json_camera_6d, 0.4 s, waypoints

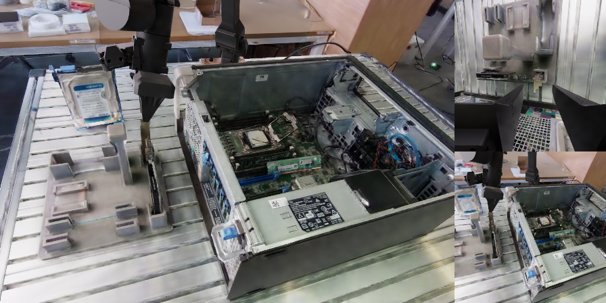R -157 -76 537, -23 87 43, -33 -49 81, 39. Camera 487, 11 -68 -72
{"arm": {"position": [-0.157, -0.076, 0.537], "rotation": [-0.916, -0.039, -0.400, -0.332, -0.488, 0.807], "gripper": 0.039}}

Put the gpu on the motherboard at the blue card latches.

{"arm": {"position": [-0.161, -0.047, 0.552], "rotation": [-0.914, -0.036, -0.404, -0.337, -0.486, 0.806], "gripper": 0.036}}
